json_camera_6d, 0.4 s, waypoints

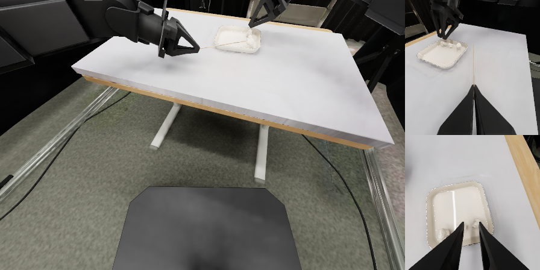R 168 -371 421, -57 18 80, 44 -76 48, 28. L -20 -234 346, 88 10 46, 17 85 -50, 1. Base. Camera 226, 1 -51 -86
{"right": {"position": [0.168, -0.371, 0.421], "rotation": [-0.695, -0.625, -0.355, 0.440, -0.760, 0.478], "gripper": 0.028}, "left": {"position": [-0.020, -0.234, 0.346], "rotation": [0.443, -0.519, -0.731, 0.167, 0.849, -0.502], "gripper": 0.001}, "base": [0.000, 0.000, 0.000]}

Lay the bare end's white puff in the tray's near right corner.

{"right": {"position": [0.171, -0.381, 0.425], "rotation": [-0.691, -0.646, -0.325, 0.484, -0.747, 0.455], "gripper": 0.028}, "left": {"position": [-0.020, -0.234, 0.346], "rotation": [0.448, -0.516, -0.730, 0.159, 0.849, -0.503], "gripper": 0.000}, "base": [0.000, 0.000, -0.001]}
